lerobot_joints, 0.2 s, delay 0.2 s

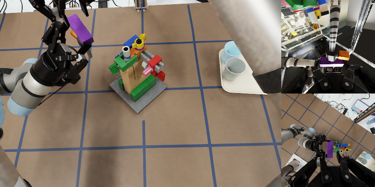R joints 124 -62 39 282 -90 0, 524 131 462, 15 11 -98, 57 -83 0, 43. L joints -77 -127 -104 -238 38 126, 530 139 406, 39 -72 57, 81 56 16, 81. Camera 170 -22 809, 41 3 -91, -2 -100 -4
{"right_j1.pos": 124.0, "right_j2.pos": -61.6, "right_j3.pos": 38.8, "right_j4.pos": 282.4, "right_j5.pos": -90.2, "right_j6.pos": -0.5, "right_grip.pos": 49, "left_j1.pos": -77.0, "left_j2.pos": -127.2, "left_j3.pos": -104.3, "left_j4.pos": -238.5, "left_j5.pos": 38.0, "left_j6.pos": 126.4, "left_grip.pos": 92}

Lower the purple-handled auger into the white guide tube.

{"right_j1.pos": 124.1, "right_j2.pos": -61.3, "right_j3.pos": 38.2, "right_j4.pos": 282.9, "right_j5.pos": -90.4, "right_j6.pos": -0.7, "right_grip.pos": 50, "left_j1.pos": -77.3, "left_j2.pos": -126.4, "left_j3.pos": -103.7, "left_j4.pos": -239.2, "left_j5.pos": 38.1, "left_j6.pos": 127.0, "left_grip.pos": 46}
